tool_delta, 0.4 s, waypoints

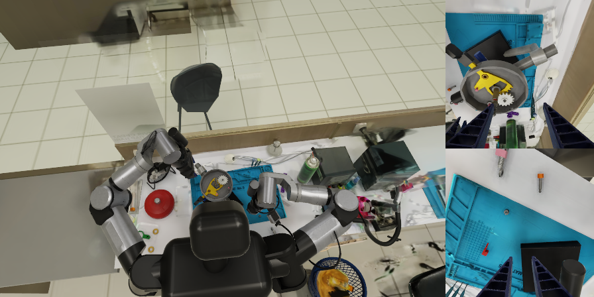R 127 1152 348, 0 100 0, -81 0 -59, 25. L -151 1006 487, 20 97 13, -20 -9 98, 64. Camera 1323, -2 86 51, 100 2 0

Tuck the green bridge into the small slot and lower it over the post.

R500500500500500500501 L611511566493510501501
